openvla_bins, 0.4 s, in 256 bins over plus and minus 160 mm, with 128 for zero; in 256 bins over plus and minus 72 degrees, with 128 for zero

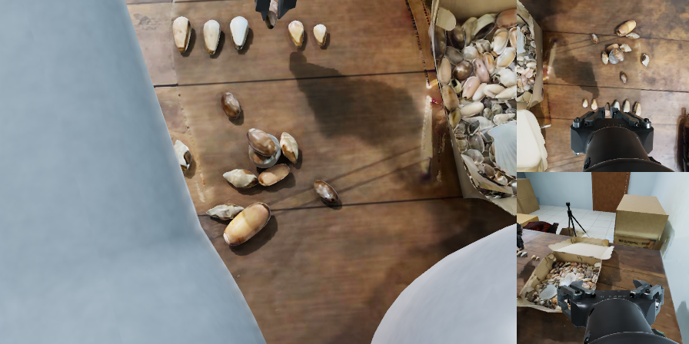R 459 -77 790, -32 -51 80, 93 -32 17, 103. L 13 -153 889, -8 34 94, -99 10 -12, 13. Camera 850, 7 -33 -94

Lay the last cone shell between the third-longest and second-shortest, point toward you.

128 128 128 128 128 128 255 126 136 159 128 128 126 16
